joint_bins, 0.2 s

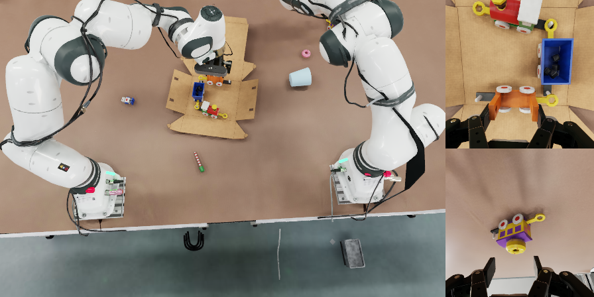R joints 32 56 -28 -70 -17 103 -60, 686 -521 116, -14 -69 -71, 98 -19 -1, 60. L joints -30 36 -23 -102 20 135 129, 425 26 78, 1 1 -100, 21 98 1, 67. Camera -255 16 1139, 31 0 -95, -6 -100 -1

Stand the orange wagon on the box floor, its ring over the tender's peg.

128 128 128 128 128 128 128 174 128 128 128 127 129 130 128 75
